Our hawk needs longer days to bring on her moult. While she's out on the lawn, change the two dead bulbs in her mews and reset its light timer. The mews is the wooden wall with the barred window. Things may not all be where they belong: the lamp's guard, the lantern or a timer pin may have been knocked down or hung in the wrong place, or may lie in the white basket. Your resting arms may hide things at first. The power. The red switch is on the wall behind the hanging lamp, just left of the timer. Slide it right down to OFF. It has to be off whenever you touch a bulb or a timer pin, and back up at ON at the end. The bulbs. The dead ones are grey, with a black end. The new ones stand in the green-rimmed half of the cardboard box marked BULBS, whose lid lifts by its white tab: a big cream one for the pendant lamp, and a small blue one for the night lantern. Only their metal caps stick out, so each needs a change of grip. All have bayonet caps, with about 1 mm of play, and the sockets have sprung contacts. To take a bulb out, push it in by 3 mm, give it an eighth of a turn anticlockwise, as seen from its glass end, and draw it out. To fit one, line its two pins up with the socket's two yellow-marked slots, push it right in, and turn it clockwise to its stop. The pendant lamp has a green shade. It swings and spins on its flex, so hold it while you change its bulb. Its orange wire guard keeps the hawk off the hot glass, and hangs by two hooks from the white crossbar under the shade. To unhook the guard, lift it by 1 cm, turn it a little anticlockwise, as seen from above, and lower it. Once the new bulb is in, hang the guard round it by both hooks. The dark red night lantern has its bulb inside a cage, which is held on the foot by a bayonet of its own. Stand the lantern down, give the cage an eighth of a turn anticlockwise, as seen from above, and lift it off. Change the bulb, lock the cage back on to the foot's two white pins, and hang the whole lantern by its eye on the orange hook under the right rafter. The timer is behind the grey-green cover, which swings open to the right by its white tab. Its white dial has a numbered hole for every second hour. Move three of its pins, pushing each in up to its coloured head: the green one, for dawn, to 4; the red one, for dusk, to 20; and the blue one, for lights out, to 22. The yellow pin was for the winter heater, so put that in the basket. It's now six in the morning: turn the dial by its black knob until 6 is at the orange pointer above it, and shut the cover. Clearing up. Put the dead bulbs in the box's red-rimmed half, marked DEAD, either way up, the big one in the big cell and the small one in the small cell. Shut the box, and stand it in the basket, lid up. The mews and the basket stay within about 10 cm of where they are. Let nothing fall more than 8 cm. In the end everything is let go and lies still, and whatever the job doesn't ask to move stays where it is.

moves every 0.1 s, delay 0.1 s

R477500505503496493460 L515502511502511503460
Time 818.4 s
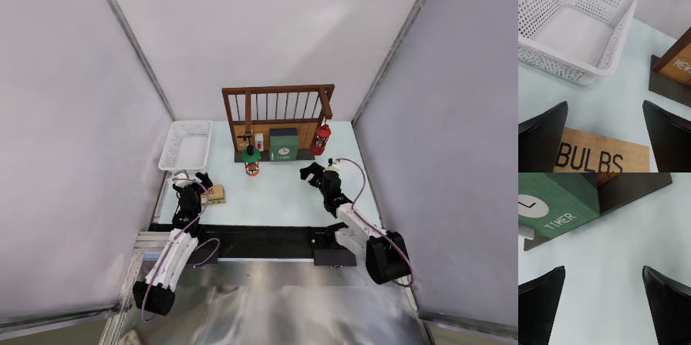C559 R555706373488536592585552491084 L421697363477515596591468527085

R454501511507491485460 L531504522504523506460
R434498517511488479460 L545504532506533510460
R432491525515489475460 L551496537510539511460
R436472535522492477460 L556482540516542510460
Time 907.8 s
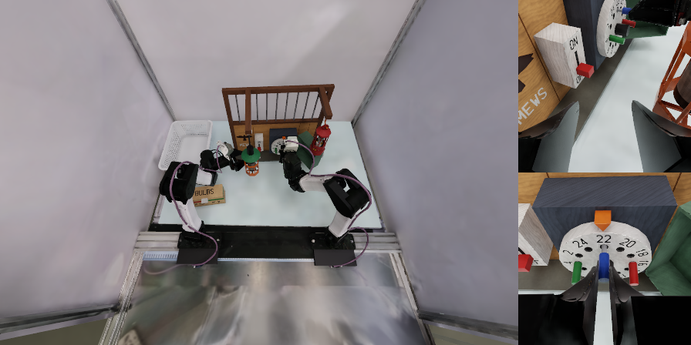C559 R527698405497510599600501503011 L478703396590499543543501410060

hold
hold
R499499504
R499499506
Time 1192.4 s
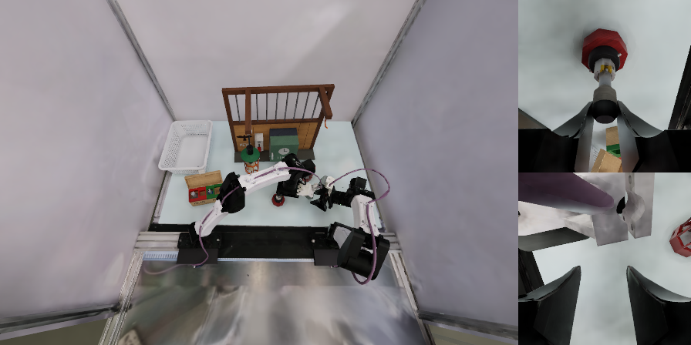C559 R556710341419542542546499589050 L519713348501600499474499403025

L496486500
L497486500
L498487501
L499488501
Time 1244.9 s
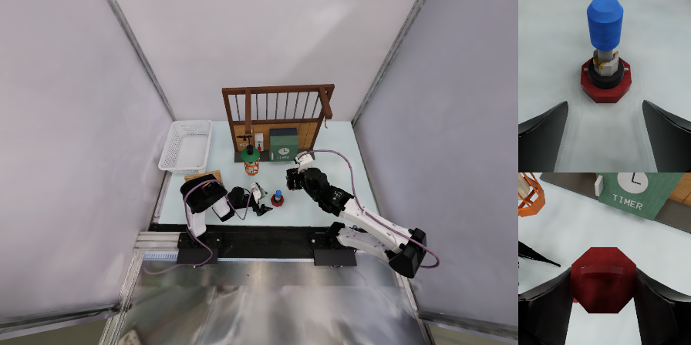C559 R530686358461541583590498543057 L507729345594524525526500403084

R447489469505449506490
R448487467506449507490
R458487474506460507490
R467484481507470507490
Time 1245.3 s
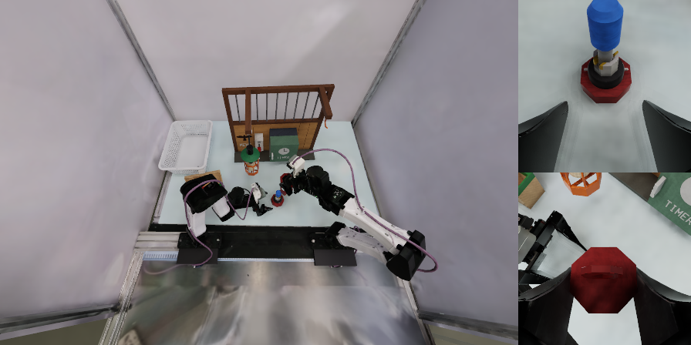C559 R521688352435543562569501572057 L507729345594524525526500403084

R476481487508480508490
R482482492507485507490
R484482495507488507490
R485482496507490507490
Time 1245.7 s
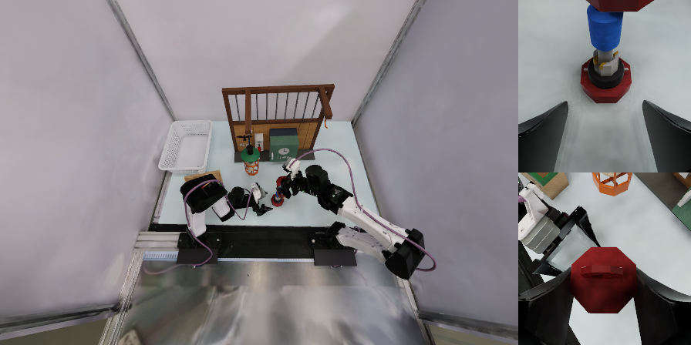C559 R517688349426542553559501581057 L507729345594524525526500403084

R486483497506491507490
R489485497505493506490
R492489498504495505490
R495493499502497503490
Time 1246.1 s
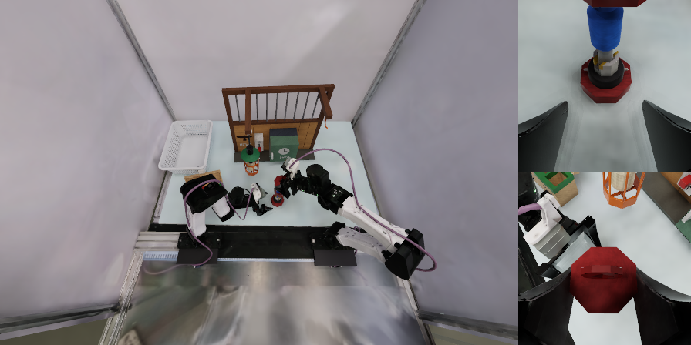C559 R515685348421537550553500585057 L507729345594524525526500403084

R498497499
hold
R502502500
R502503500
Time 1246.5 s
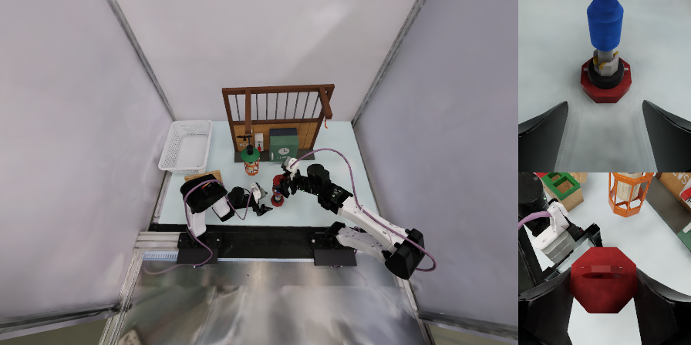C559 R513683348419534548551500586057 L507729345594524525526500403084

R502503500
R502503500
R502503500
R502503500
R502502500
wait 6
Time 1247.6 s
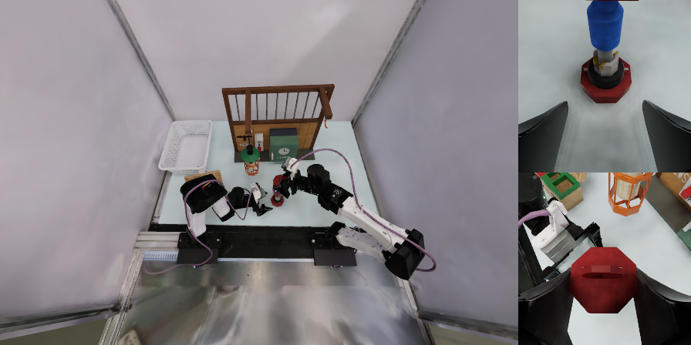C559 R514683348419534548551500586057 L507729345594524525526500403084

hold
R499504500
R499508501500499502490
R498513501
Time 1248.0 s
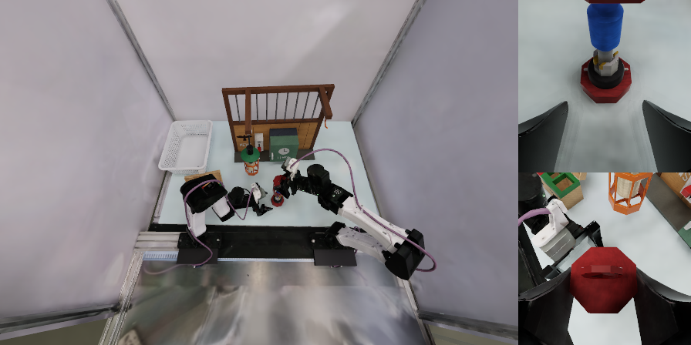C559 R514684347419535548551500586057 L507729345594524525526500403084

R497513501501499503490
R495512501502498504490
R493511501503498505490
R493514501503498505490
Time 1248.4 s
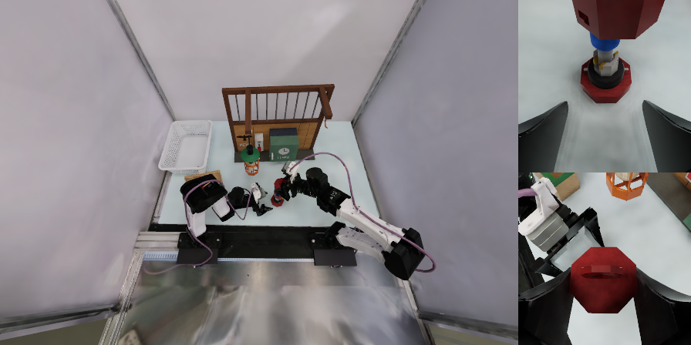C559 R515691348421537548552501585057 L507729345594524525526500403084

R493516502503498505490
R492508502503498505490
R492507502502498504490
R492503502503498505490
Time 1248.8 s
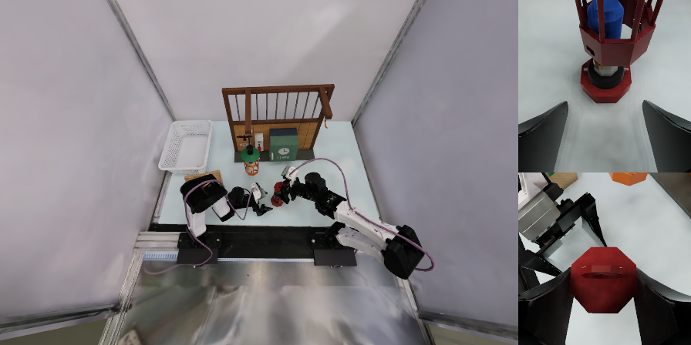C559 R515699347420536548552501585057 L507729345594524525526500403084

R493503502502498504490
R494505501502498504490
R493503501502498503490
R494503501502498504490
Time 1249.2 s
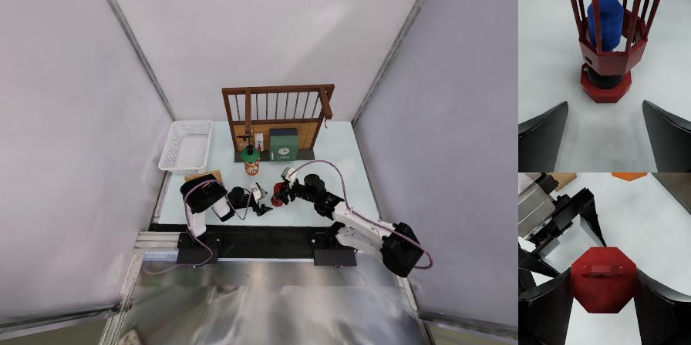C559 R515702348420535549552501585057 L507729345594524525526500403084

R494500500501498503490
R494501500501498503490
R494501500501498503490
R494504500501498503490
